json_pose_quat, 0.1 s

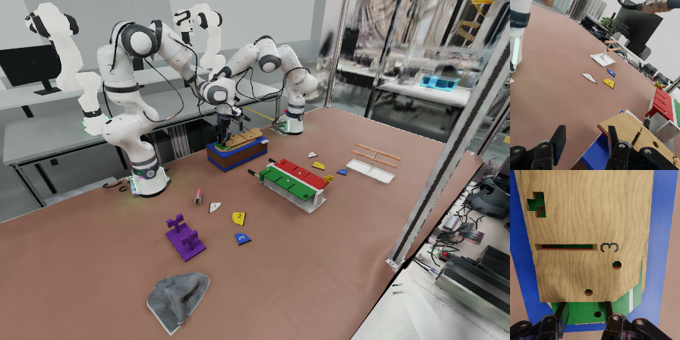R 17 -112 131, 2 -23 -97, 100 0 2, 40. L -97 168 161, 87 36 -34, 50 -71 50, 46. Camera 1050 -716 775, -63 52 -58, 64 77 0
{"right": {"position": [0.017, -0.112, 0.131], "rotation": [0.089, 0.704, 0.701, -0.075], "gripper": 0.040}, "left": {"position": [-0.097, 0.168, 0.161], "rotation": [0.049, 0.727, 0.379, 0.570], "gripper": 0.046}}

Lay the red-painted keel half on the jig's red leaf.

{"right": {"position": [0.015, -0.109, 0.131], "rotation": [0.076, 0.707, 0.699, -0.074]}}
